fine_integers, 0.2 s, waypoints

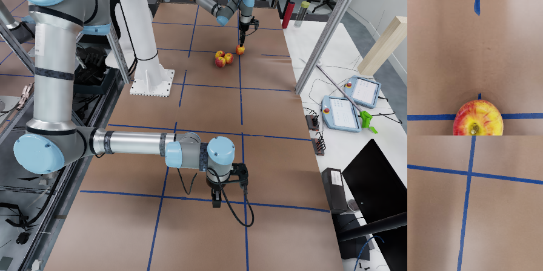R 434 -837 203, -1 -5 -100, 8 -100 5, 88. L 604 389 87, 0 0 -100, -3 -100 0, 87. Camera 399 -1114 996, -2 57 -82, 100 6 1
43404,-83696,20312,30892,1299,-208,8758,60443,38901,8693,-31371,421,46,8717

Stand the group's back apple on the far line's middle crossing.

43406,-83696,20314,30891,1299,-207,8760,57638,34625,8681,-31372,416,47,8760
